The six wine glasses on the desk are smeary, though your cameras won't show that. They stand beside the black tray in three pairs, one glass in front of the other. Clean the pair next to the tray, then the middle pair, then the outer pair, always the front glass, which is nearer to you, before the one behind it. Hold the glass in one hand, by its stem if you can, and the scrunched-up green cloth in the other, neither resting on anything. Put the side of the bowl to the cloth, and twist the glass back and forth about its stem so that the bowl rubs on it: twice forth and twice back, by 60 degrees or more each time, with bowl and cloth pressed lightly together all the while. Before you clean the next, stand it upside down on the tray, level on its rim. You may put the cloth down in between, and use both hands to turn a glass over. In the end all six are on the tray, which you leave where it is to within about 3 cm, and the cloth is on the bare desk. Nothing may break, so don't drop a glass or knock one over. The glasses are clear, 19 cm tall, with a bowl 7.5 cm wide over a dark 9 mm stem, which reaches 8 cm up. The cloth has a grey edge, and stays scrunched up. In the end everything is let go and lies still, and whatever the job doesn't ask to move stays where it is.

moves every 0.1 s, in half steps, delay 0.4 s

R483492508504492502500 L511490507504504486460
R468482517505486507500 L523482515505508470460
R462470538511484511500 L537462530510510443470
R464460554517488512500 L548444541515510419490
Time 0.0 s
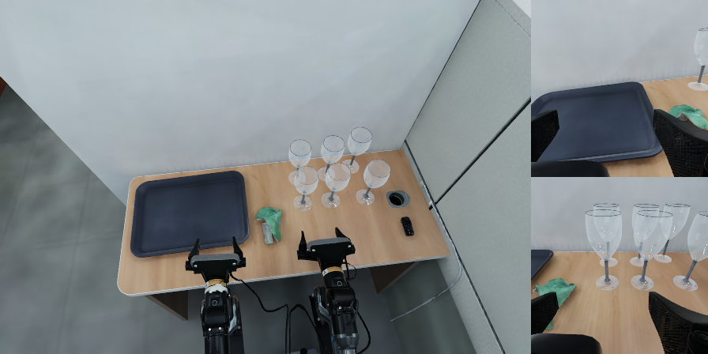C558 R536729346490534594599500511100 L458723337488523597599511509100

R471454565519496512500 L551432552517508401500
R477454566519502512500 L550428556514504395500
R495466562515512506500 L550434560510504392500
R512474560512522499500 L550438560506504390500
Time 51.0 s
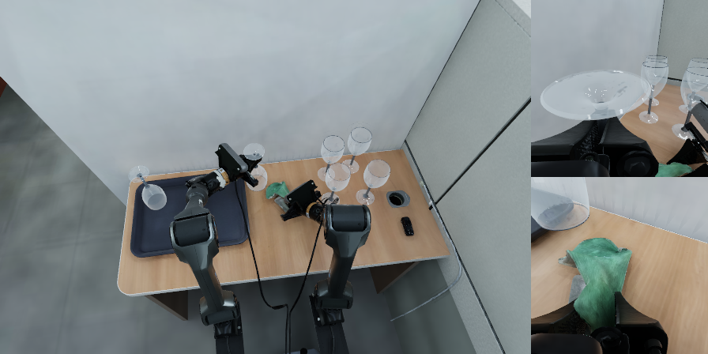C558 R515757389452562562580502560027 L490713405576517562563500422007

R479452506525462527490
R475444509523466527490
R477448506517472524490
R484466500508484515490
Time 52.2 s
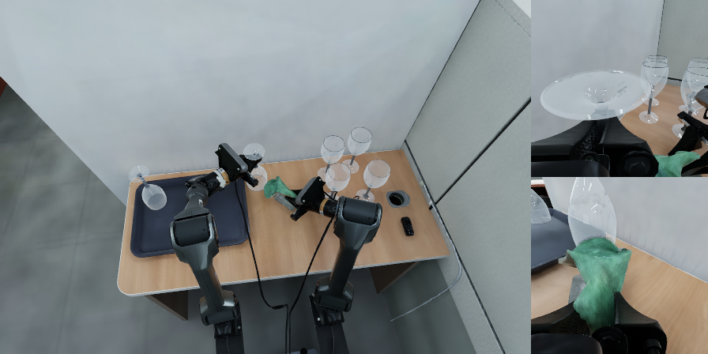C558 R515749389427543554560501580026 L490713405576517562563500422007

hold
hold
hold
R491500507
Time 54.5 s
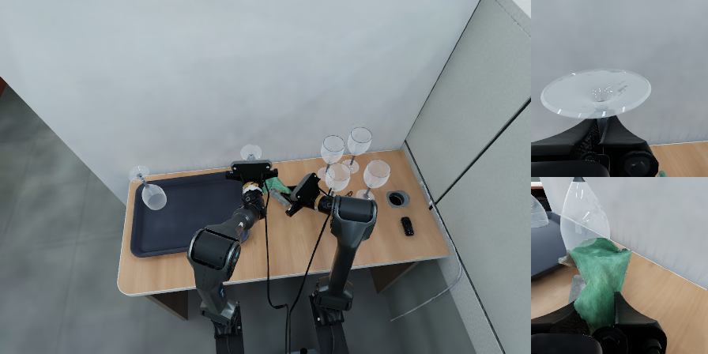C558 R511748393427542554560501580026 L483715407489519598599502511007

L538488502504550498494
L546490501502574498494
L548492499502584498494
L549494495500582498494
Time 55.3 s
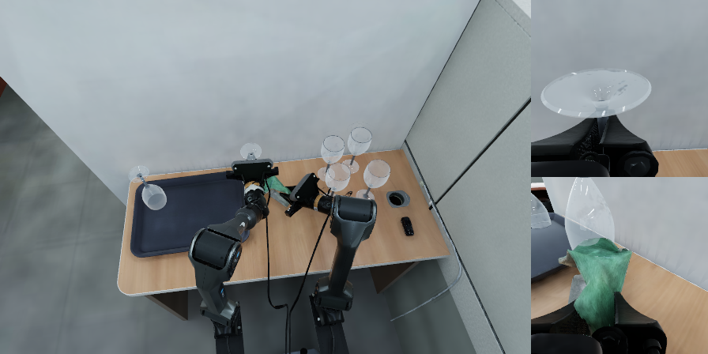C558 R510748392426541553559501581025 L484713408496516599600501504007

R504498504 L534498484498586500493
R504498504 L532498481498590500493
R504498504 L524496481498576500493
R504498504 L516496480498560500493
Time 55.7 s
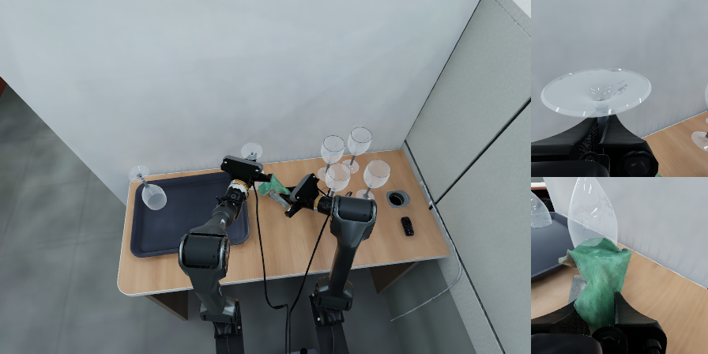C558 R510748392426542553559501581025 L486714407528517594596501471007

R504498504 L510496485498524500493
R502498502 L505496490498496498493
L500496496500462496493
L494496499500438496493
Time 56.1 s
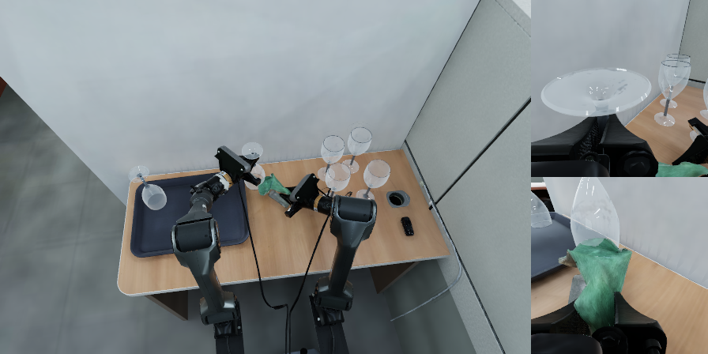C558 R510748392426542553559501581025 L488714407568518571572501431007

L494494503500426496493
L492492503500424496493
L494490501500430496493
L494490499502436496493
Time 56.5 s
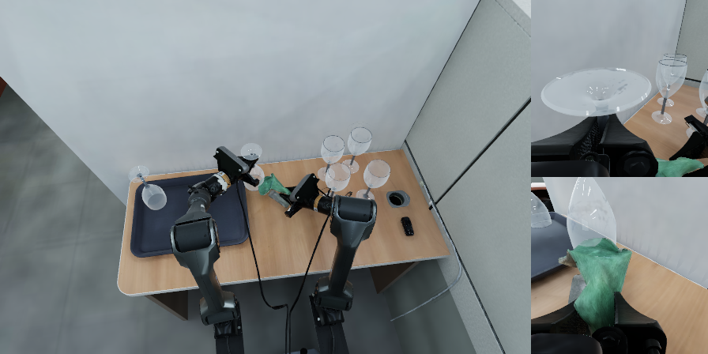C558 R510748392426541553559501581025 L487714406563518575577501436007

L494490497502436496493
L492490497502436496493
L494490495502430496493
L498488498504426496493
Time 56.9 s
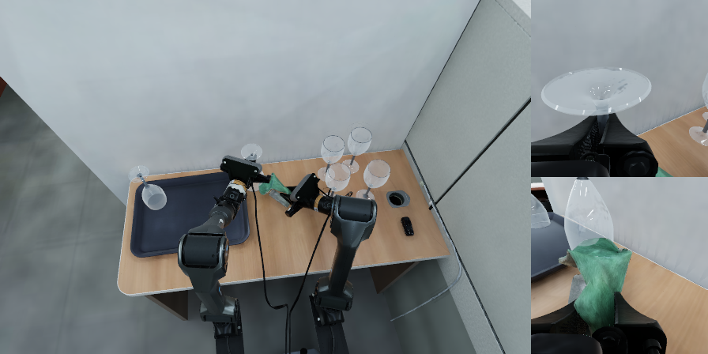C558 R510748392427541554560501580025 L485715407531519593595502469007

L506486497504438496493
L513488493502454496493
L519488494502488498493
L526488499504516498493
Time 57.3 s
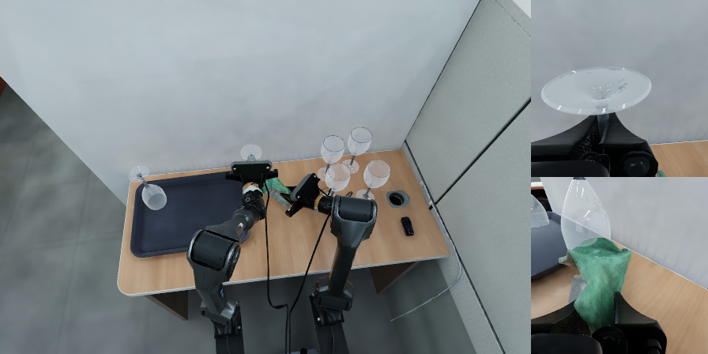C558 R510748392427542554560501580025 L483715407494519598600502505007

L536488502504550498493
L542490501504574498493
L544490499502582498493
L547492495502582500493
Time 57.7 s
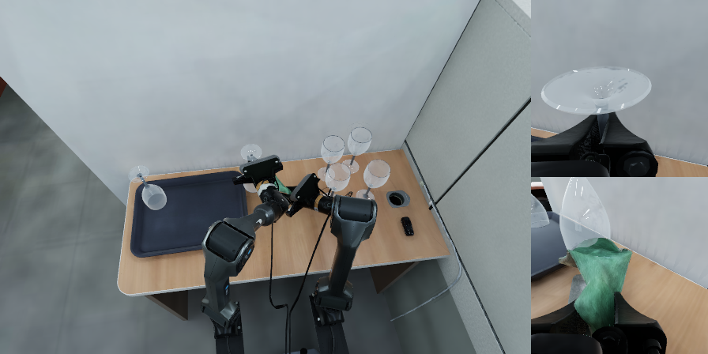C558 R510748392427542554560501580025 L482715406465518592594502535008

L545496491500578500493
L542498488498574500493
L536500486498576502493
L534500484498580502493
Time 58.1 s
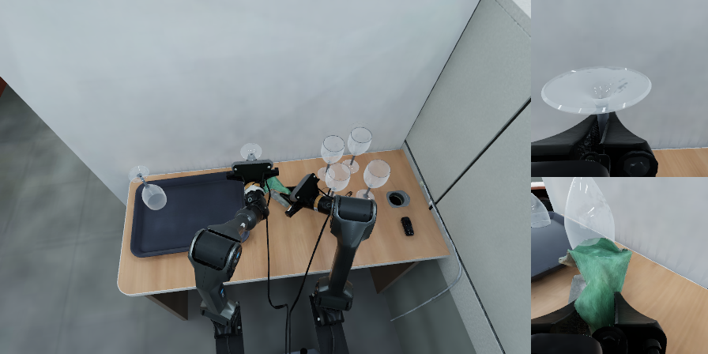C558 R510748392426542553559501581025 L484714407496517599600501504008

L532498483498586500493
L530498481498590500493
R517500490 L522496480498576500493
R532500479 L516496480498558500493
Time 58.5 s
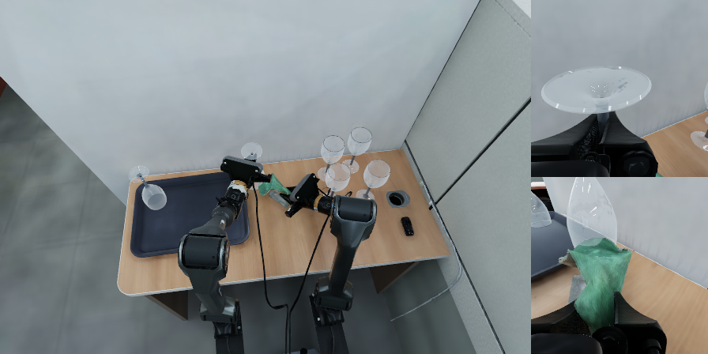C558 R510748392426542553559501581025 L486714407533517593594501466008

R528502479 L512496483500536500493
R518508482 L509494489500518498493
R507510487 L507494495500508498493
R505508490 L502492496
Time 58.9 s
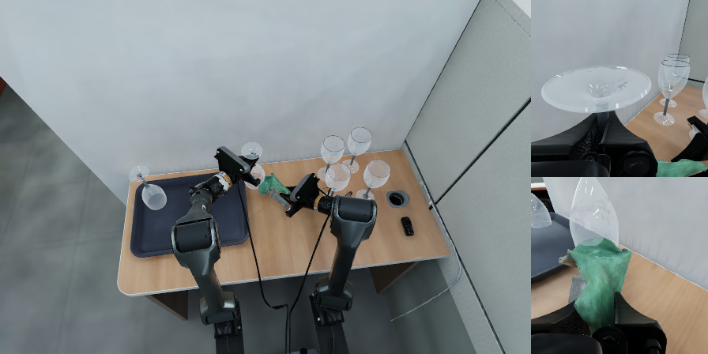C558 R510748392426541554559501581025 L488714406568518571572501431008

R505508490 L502494498
R503508490 L502494498
R503508492 L502494498
R502506496
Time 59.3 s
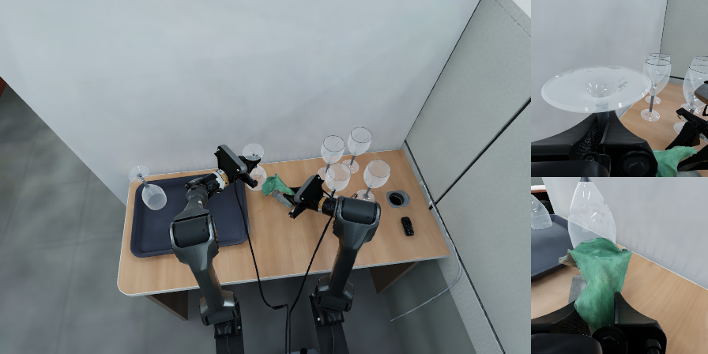C558 R513747390426540554560501580025 L489714405575518564565500424008

R502504498
hold
hold
hold
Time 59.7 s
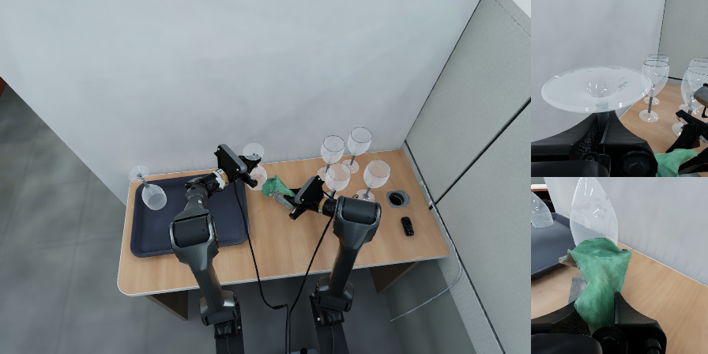C558 R513748389426541553559501581025 L489713405576518563564500423008

L481494512502496500493
L461488526504492500493
R500510502496508496490 L434486531508468497493
R497518506495516491490 L414488529511444495493
R502536502488530483490 L390506514508422499493
R502546496483538476490 L371518500502412502493
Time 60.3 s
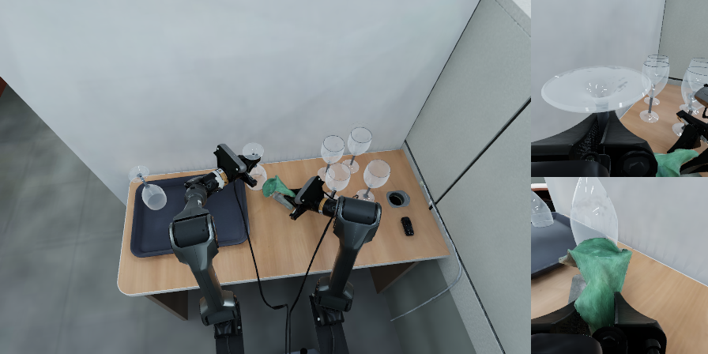C558 R513748389426541553559501581025 L488713406575517563564500423008

R509548489480536478490 L354526488498410504493
R514542485482532480490 L347526481496410504493
R512530485485524486490 L341516479496412504493
R509522487487518489490 L342508477498416504493
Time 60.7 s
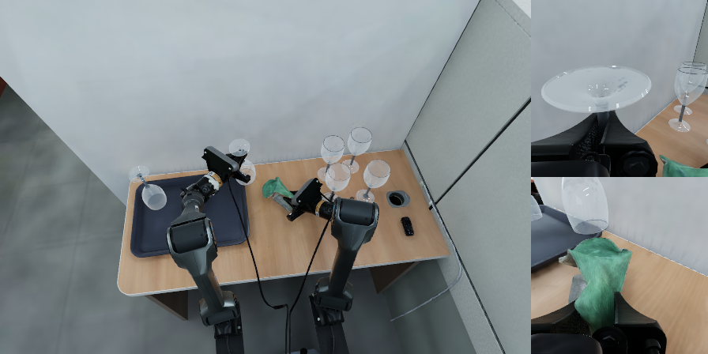C558 R513752389434547558566501575025 L475712409555512583583501445008

R505512492493510493490 L342498473500418502493
R502506496496504496490 L346492471502420500493
L353498462498424496493
L362506455497428494493
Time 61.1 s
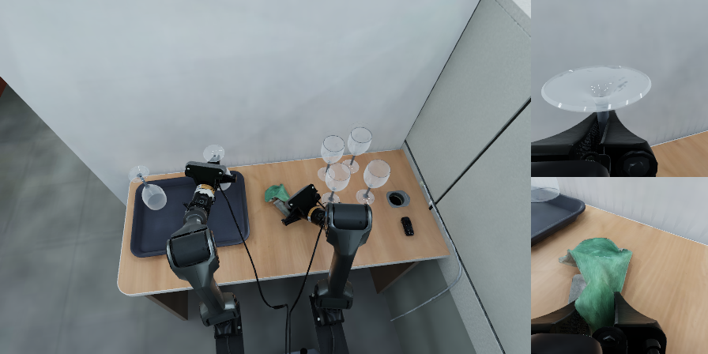C558 R515758386449559562577500563025 L451715407509514599600502491008

L394524460495442493493
L421540465492456495493
L458552479494474497493
L483554492496490502493
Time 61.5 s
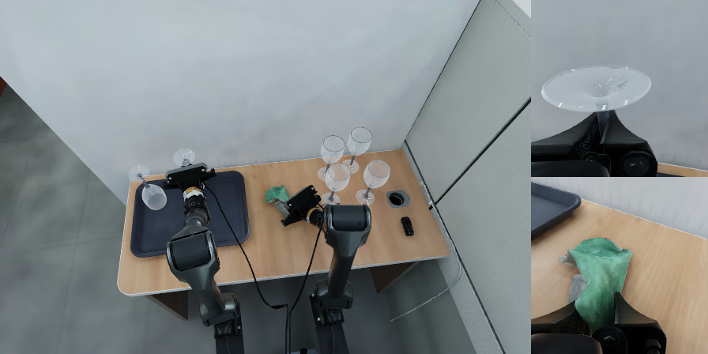C558 R515759385451561562579500561025 L426715402465514593594501535008

L498542498
L504536496
L508522499
L508510499
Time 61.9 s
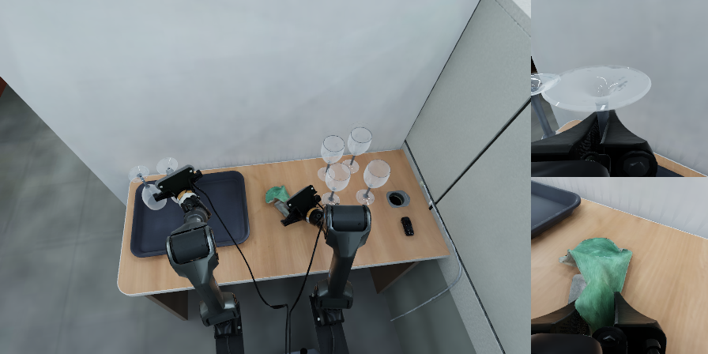C558 R515759385452562562579500561025 L414720397445518581583499556008

L508506499
L508506499
L508506499
L508506499
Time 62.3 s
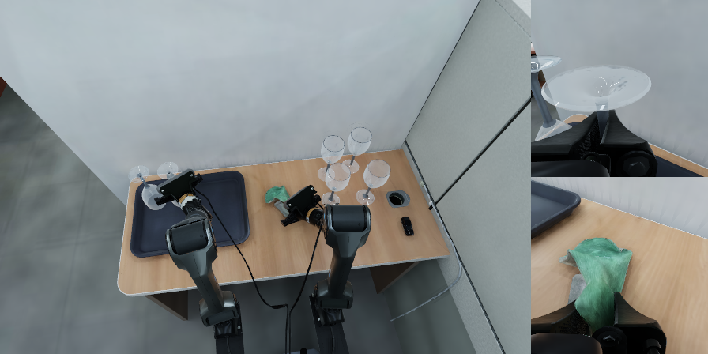C558 R515759385452562562579500561025 L413726397443518580581499558008

L508506499
L506506499
L502506498
L500506498
